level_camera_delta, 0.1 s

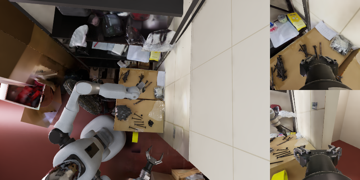R 184 1236 -327, 52 29 81, 84 0 -54, 102. L 83 1357 200, 33 89 31, 68 0 -73, 13. Camera 1415, 0 99 12, 100 0 0

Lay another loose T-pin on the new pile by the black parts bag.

L495481466499519499501
